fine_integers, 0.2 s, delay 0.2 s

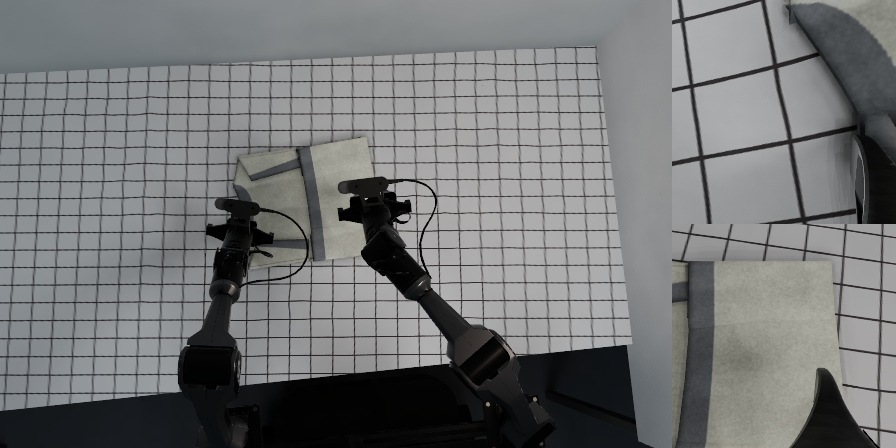R 489 -13 152, 61 3 -79, 8 -100 2, 41. L 462 271 18, 50 0 -87, -17 -98 -10, 12. Camera 240 65 1461, 14 0 -99, -4 -100 0
48865,-1252,15170,-29591,-1203,-10184,4108,46188,27127,1788,-29656,2999,-7940,1196

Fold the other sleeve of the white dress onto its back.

47855,-5142,15346,-29508,-1155,-10166,4178,46257,25945,5246,-30316,1956,-6498,0
